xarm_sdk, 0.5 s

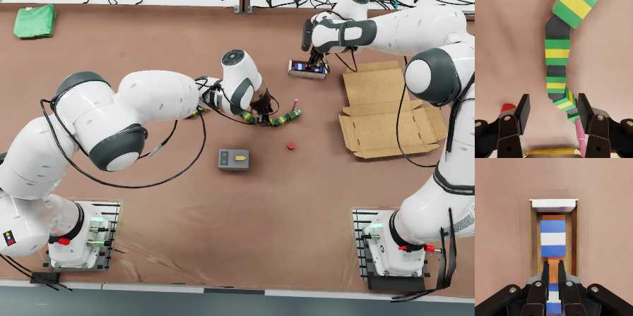R 655 -285 43, 1 22 -98, 99 -12 -1, 12. L 407 -117 59, -4 -37 -93, 100 -10 -1, 56. Camera -142 -15 1094, 35 1 -94, 2 -100 -1
right.set_servo_cartesian([655.4, -285.4, 43.4, -179.1, -12.5, 83.1])
right.set_gripper_position(116)
left.set_servo_cartesian([406.6, -117.1, 58.7, -179.4, 21.9, 84.6])
left.set_gripper_position(542)

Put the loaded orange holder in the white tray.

right.set_servo_cartesian([661.4, -286.2, 38.0, -179.2, -12.7, 83.4])
right.set_gripper_position(2)
left.set_servo_cartesian([406.6, -117.1, 58.7, -179.4, 22.0, 84.5])
left.set_gripper_position(545)
